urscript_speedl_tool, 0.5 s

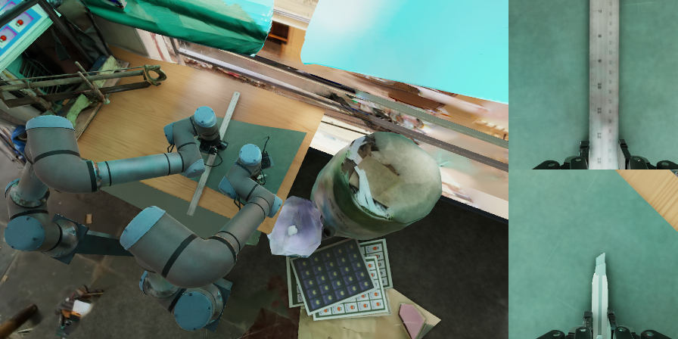R -9 1248 357, 0 100 0, 31 0 -95, 16. L -179 1253 503, 0 100 0, -95 0 31, 30. Camera 1273, 0 95 30, 100 0 0

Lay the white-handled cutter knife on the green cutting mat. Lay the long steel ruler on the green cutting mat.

speedl(in_tool([0.000, 0.000, 0.001, 0.00, 0.00, 0.00]), a=5) # right
rq_move(97) # right
speedl(in_tool([0.001, 0.000, 0.001, 0.00, 0.00, 0.00]), a=5) # left
rq_move(98) # left
